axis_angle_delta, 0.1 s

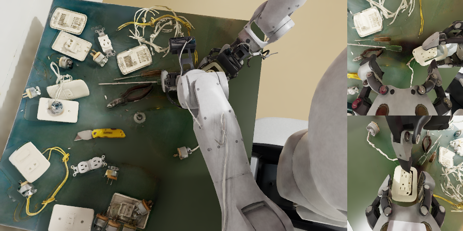R 286 -211 54, 58 66 -48, 80 -58 17, 72. L 352 -180 89, 23 -43 -87, -93 -36 -7, 121. Camera 308 160 944, 6 -25 -97, -97 -23 0

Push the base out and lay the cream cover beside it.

right position: -1.3 -1.8 0.7; rotation: 0.11 -0.03 0.99 1.5; gripper: 3.1
left position: 0.2 0.8 2.2; rotation: -0.63 -0.51 0.58 0.7
